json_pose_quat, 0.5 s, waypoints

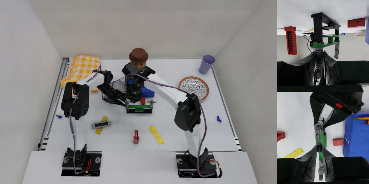R 296 34 143, -4 42 -91, 100 -1 -5, 12. L 300 82 86, -35 -63 -69, 87 -49 1, 20. Camera -139 -17 935, 53 2 -85, 1 -100 -2
{"right": {"position": [0.296, 0.034, 0.143], "rotation": [0.168, -0.699, -0.682, -0.138], "gripper": 0.012}, "left": {"position": [0.300, 0.082, 0.086], "rotation": [0.200, 0.795, 0.463, -0.336], "gripper": 0.020}}

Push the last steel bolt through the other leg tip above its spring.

{"right": {"position": [0.296, 0.041, 0.143], "rotation": [0.166, -0.699, -0.680, -0.148], "gripper": 0.000}, "left": {"position": [0.304, 0.089, 0.059], "rotation": [0.174, 0.816, 0.461, -0.304], "gripper": 0.000}}
